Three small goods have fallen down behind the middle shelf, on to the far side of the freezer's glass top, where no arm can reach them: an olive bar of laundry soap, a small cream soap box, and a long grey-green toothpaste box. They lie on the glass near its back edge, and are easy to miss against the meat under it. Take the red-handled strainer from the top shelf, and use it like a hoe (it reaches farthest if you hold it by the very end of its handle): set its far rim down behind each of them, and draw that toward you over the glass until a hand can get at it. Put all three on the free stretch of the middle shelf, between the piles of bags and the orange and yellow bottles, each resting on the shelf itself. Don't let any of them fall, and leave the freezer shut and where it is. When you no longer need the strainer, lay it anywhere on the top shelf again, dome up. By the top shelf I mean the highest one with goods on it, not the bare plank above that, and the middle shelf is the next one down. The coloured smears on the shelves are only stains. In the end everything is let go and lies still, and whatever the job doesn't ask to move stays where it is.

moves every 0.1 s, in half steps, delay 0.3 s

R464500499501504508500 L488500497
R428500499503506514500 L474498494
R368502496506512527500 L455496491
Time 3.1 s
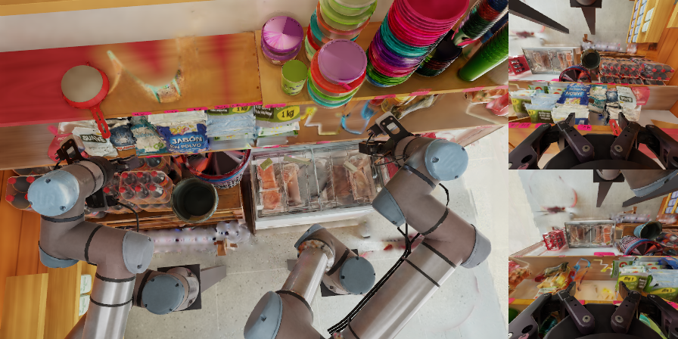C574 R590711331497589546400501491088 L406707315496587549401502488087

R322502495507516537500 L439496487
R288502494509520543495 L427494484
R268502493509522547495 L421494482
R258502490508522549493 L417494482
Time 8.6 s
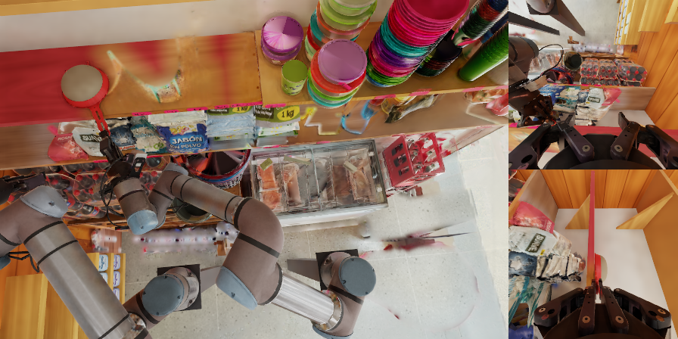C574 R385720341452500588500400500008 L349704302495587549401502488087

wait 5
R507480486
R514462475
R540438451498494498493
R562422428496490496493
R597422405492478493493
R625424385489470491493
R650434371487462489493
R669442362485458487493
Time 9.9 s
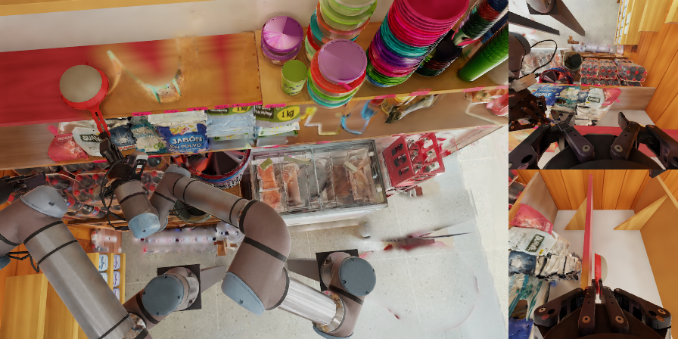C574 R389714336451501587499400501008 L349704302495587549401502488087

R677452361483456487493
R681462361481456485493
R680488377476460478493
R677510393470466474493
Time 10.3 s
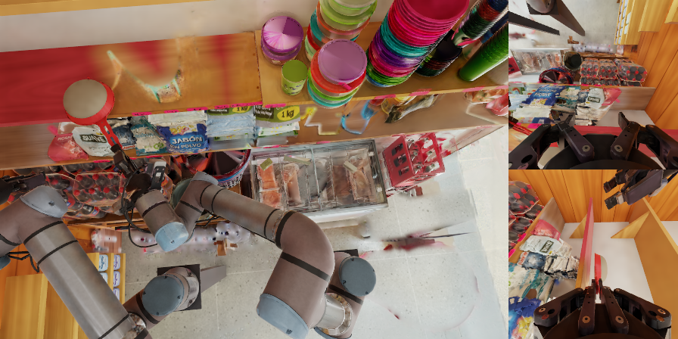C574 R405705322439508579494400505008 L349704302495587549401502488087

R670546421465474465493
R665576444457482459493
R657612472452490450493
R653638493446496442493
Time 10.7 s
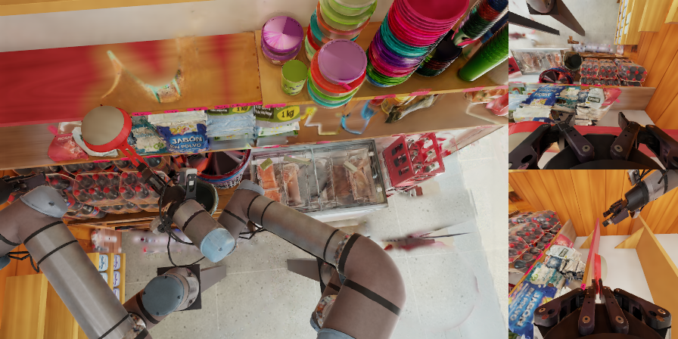C574 R427702307428520566484402513008 L349704302495587549401502488087

R648658509444502440493
R647670517445506438493
R645676523446508440493
R643680525450510444493
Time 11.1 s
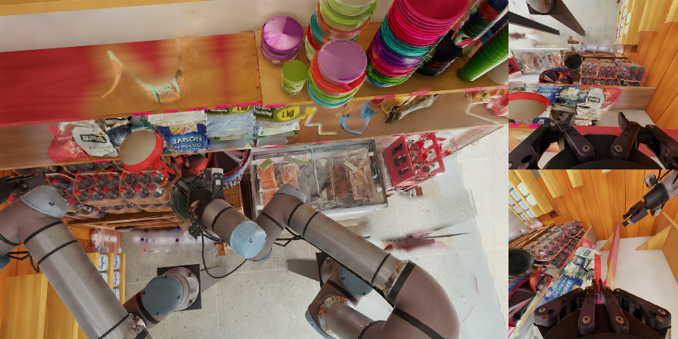C574 R445713303431546556464411529008 L349704302495587549401502488087

R640684527454512448493
R636686526457512453493
R634690528461514459493
R630692530465516463493
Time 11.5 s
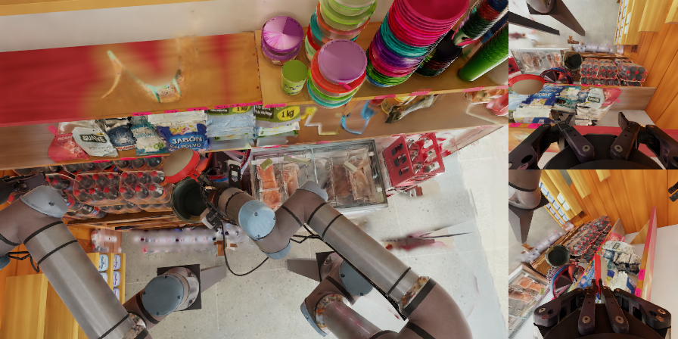C574 R463734306448573544445432549008 L349704302495587549401502488087

R628698530468518470493
R626700532474518474493
R622704531477520480493
R620706533483520485493
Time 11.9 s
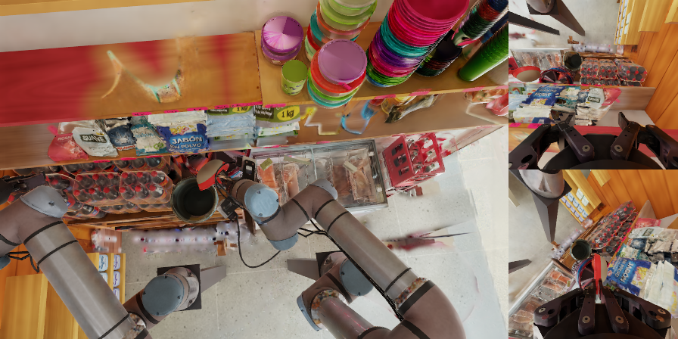C574 R479756310465587533438451562008 L349704302495587549401502488087

R618708533487522489493
R616708533491524491493
R616710533492524493493
R616710533492524495493
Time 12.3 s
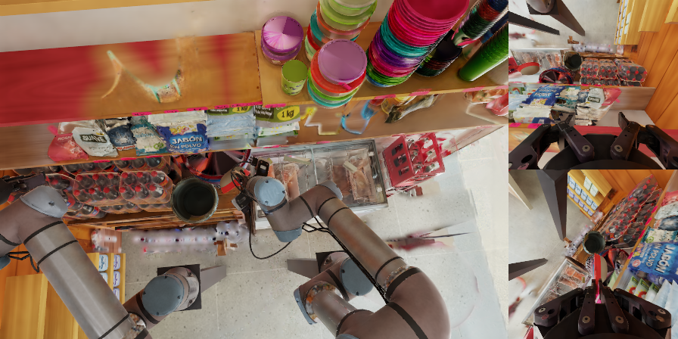C574 R493781314476593527440464571008 L349704302495587549401502488087

R616710533494524496493
R614710531494524498493
R614708531494524498493
R612708530494524498493
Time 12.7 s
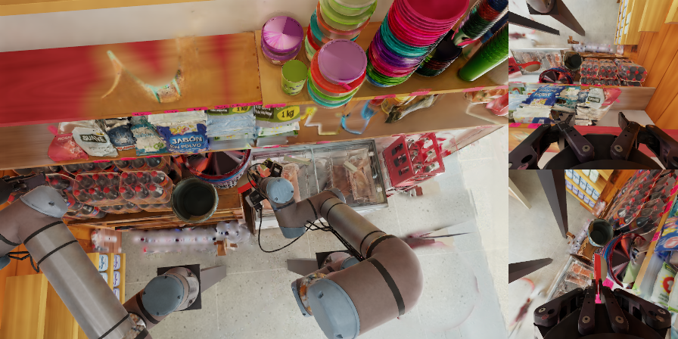C574 R507806319481595526446468578008 L349704302495587549401502488087

R608708532494524498493
R604708536496524496493
R593706543496522498493
R584704554498520498493
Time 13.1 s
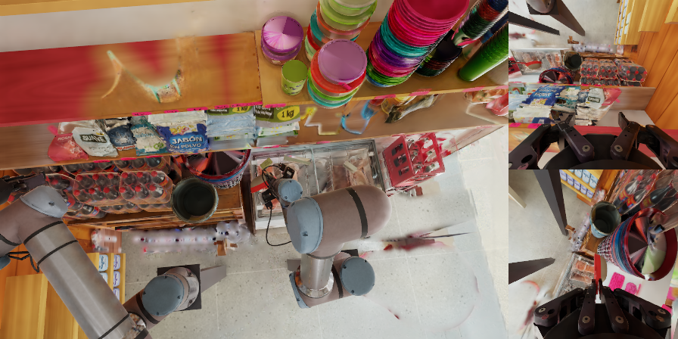C574 R520831324485596525454471584008 L349704302495587549401502488087

R571702564500518498493
R561700573502516500493
R546696584506514500493
R533694593508512503493
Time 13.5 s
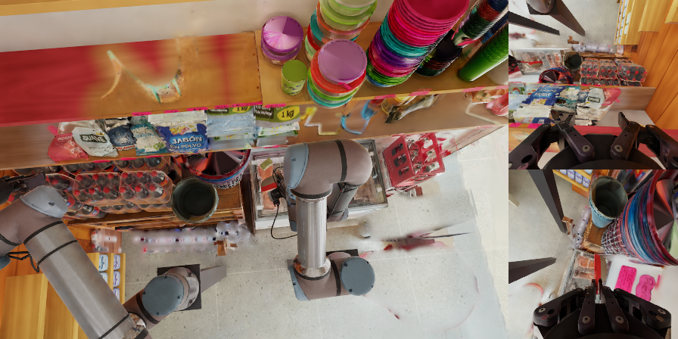C574 R532856329488596525462473588008 L349704302495587549401502488087

R518690604510508503493
R506688613512506503493
R491684624514504505493
R478682633514502505493
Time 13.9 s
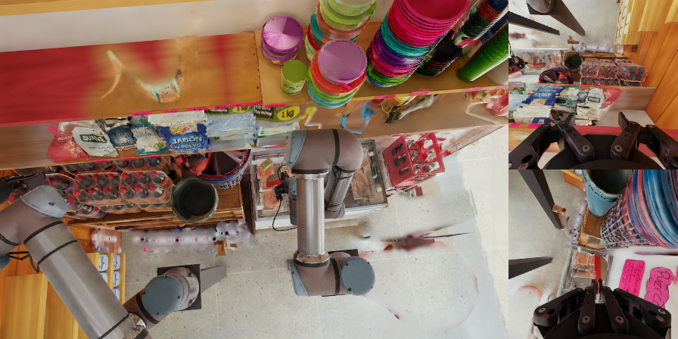C574 R538880339490596527467471590008 L349704302495587549401502488087

R467678642516502505493
R457676647518500505493
R451674651518498507493
R446672654519498507493
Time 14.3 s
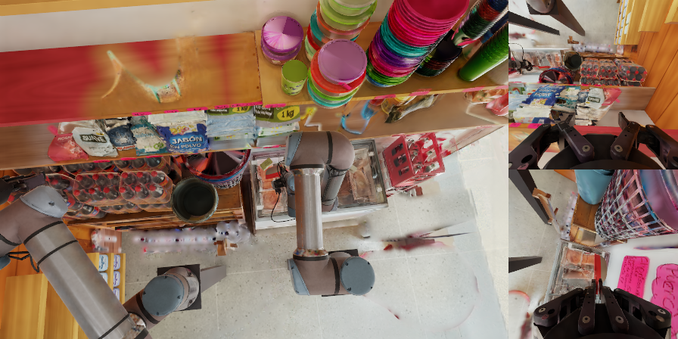C574 R537902354489594533469466589008 L349704302495587549401502488087

R452652635516498507493
R457630617514498505493
R470590580510498503493
R480558549506498502493
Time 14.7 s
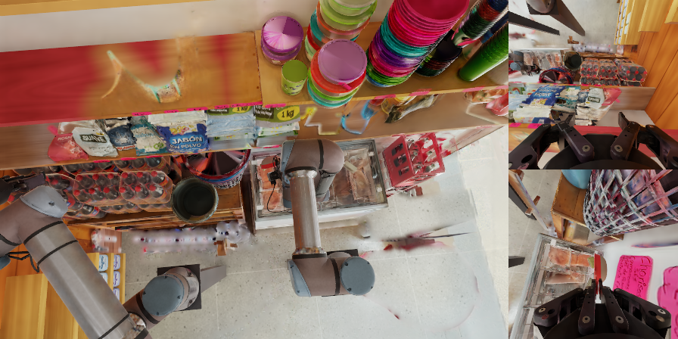C574 R532923373486591539470458586008 L349704302495587549401502488087

R488532525
R493516510
R496508504
R498504500
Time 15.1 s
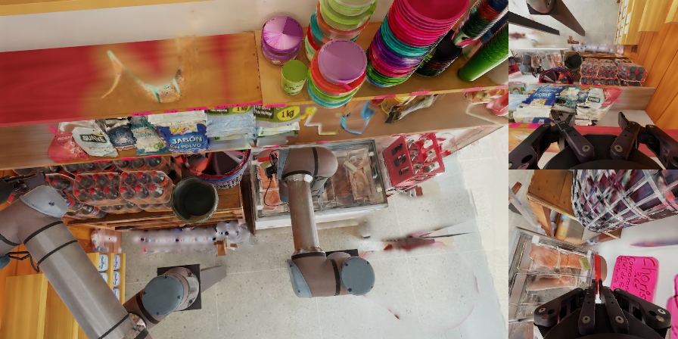C574 R528936384484589544470454584008 L349704302495587549401502488087

hold
hold
hold
hold
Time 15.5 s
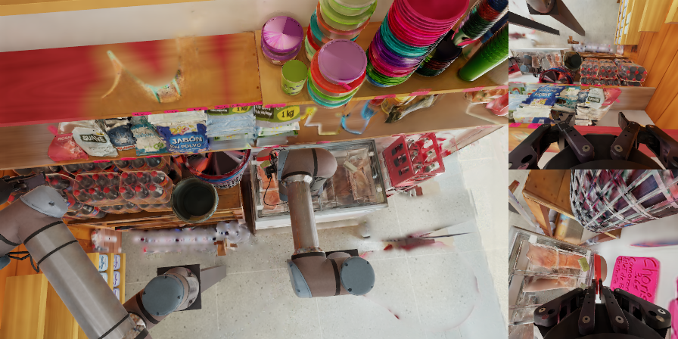C574 R527937386484588544470453583008 L349704302495587549401502488087

hold
R499528510500494500493
R497556520502490502493
R491592533502486504493
R491618543502486504493
R489630543502488502493
R487634541500492502493
R499610514
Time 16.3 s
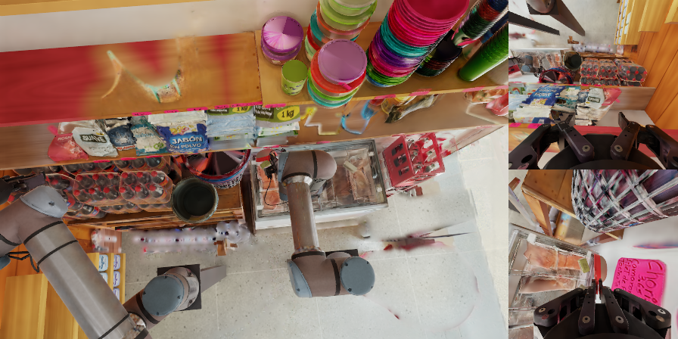C574 R527943387481588543468453582008 L349704302495587549401502488087

R509582489
R521552455
R531528432
R539512407498506500493
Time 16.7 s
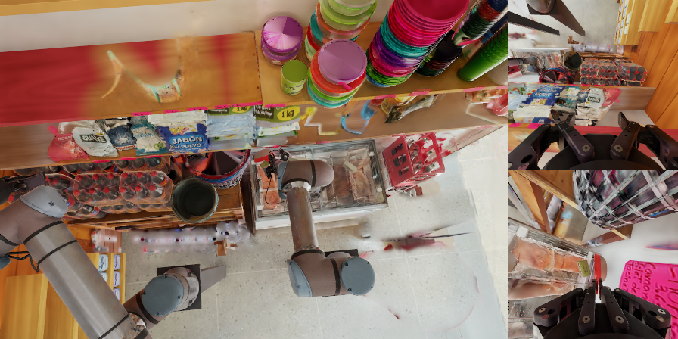C574 R525958391479588543465452580008 L349704302495587549401502488087

R543502385496508498493
R546496367494512498493
R549492355494514498493
R547488349492516497493
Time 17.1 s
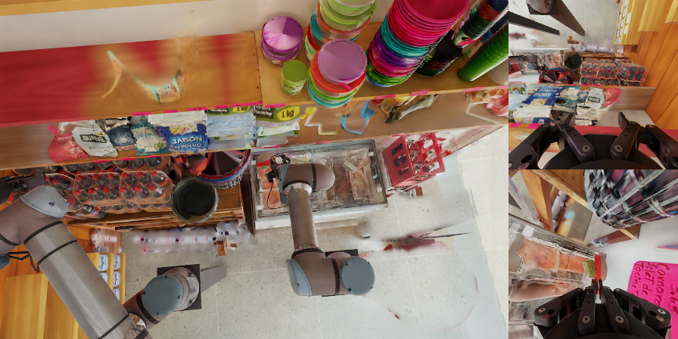C574 R528963384479588542465453581008 L349704302495587549401502488087

R546486343492518497493
R540486337490518495493
R537486332490518495493
R533488326488518495493
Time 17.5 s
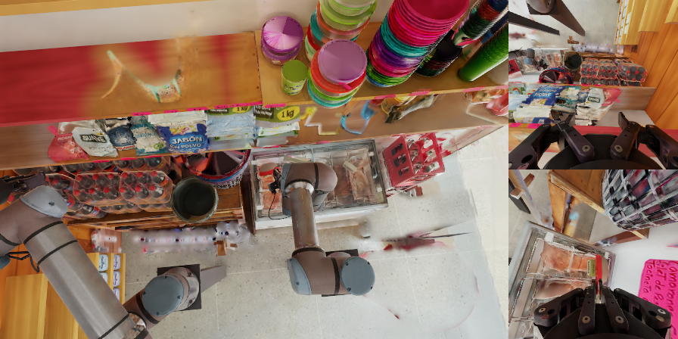C574 R534963367482589541469455584008 L349704302495587549401502488087

R531488322488518497493
R528488340488516497493
R527490356490514497493
R522492387492510497493
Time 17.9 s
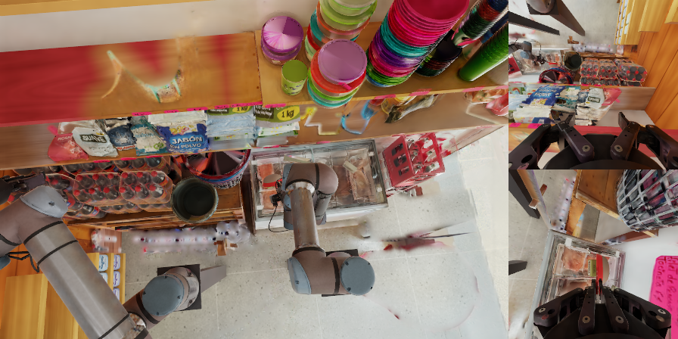C574 R538961347486591538474459588008 L349704302495587549401502488087

R518494415494506498493
R511470457
R505446490500502500493
R506416533504504500493
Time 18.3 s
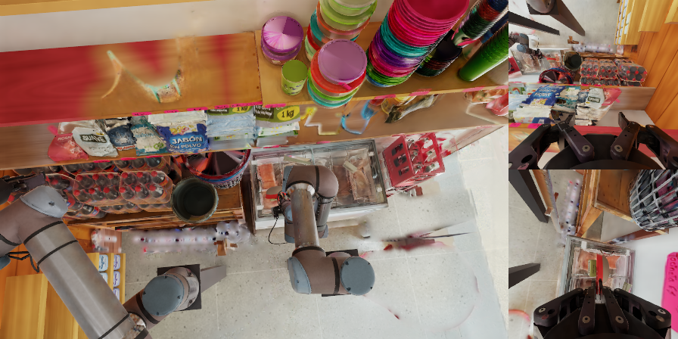C574 R541960329489593535479463591008 L349704302495587549401502488087

R509392571508506501493
R526394606510514501493
R542402632510518501493
R564424659512526501493
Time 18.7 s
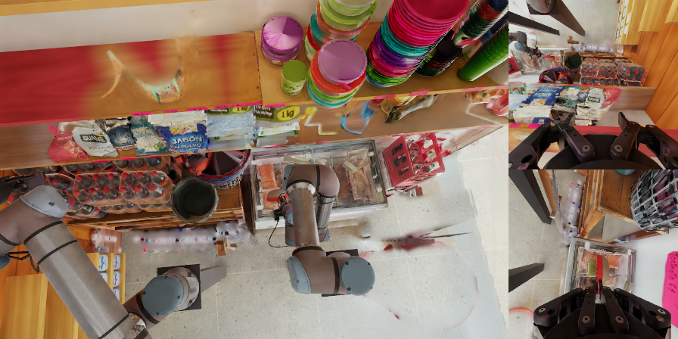C574 R542955326490593534479464591008 L349704302495587549401502488087

R583442679512532501493
R598458694512536501493
R607468707512540501493
R613474711512542501493
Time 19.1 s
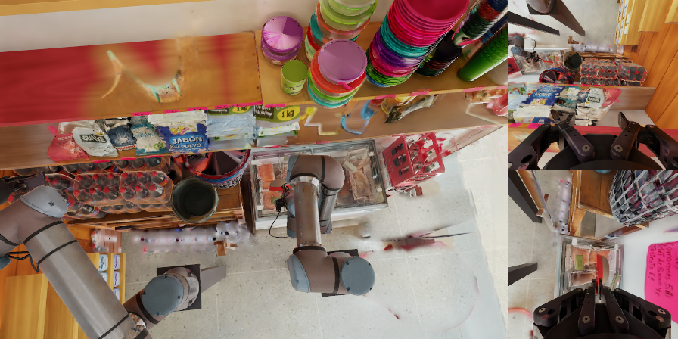C574 R546943340492592539486460591008 L349704302495587549401502488087

R614476713512542501493
R602478688510538501493
R590482663508532499493
R564486615506522498493
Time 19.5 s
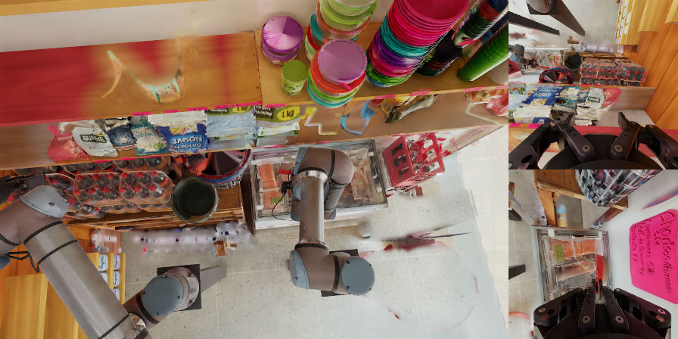C574 R558940364498590544500456590008 L349704302495587549401502488087

R542490575504514498493
R525492542504508500493
R514494523
R507494513
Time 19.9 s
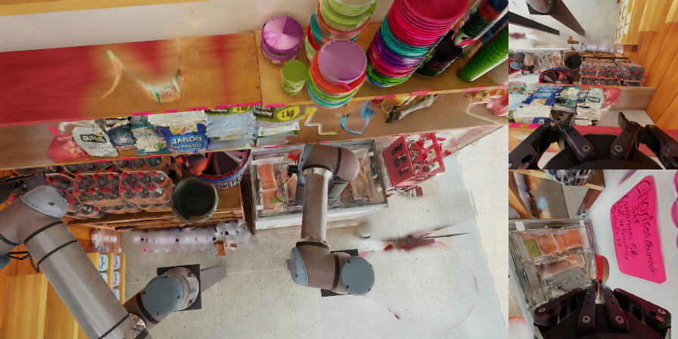C574 R568938383504588547512453588008 L349704302495587549401502488087

R503496508
R502498504
hold
hold
